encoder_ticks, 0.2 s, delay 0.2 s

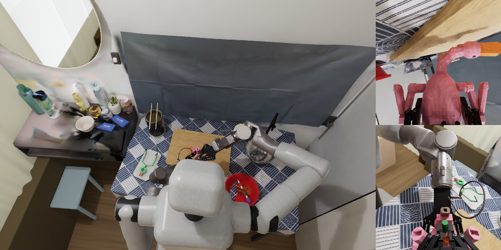R joints 99 51 -113 -101 53 -17 56, 318 -19 216, -31 78 -54, 82 51 26, 9. L joints 22 -2 11 -128 -146 -16 57, 346 -16 123, 57 -74 -36, 82 51 26, 62. Camera -181 10 1243, 56 4 -83, 7 -100 0
3173,2629,757,896,2647,1851,2689,9,2302,2023,2169,591,386,1866,2695,62

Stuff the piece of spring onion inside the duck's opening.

3169,2625,756,902,2646,1849,2688,24,2302,2023,2169,591,386,1866,2695,21
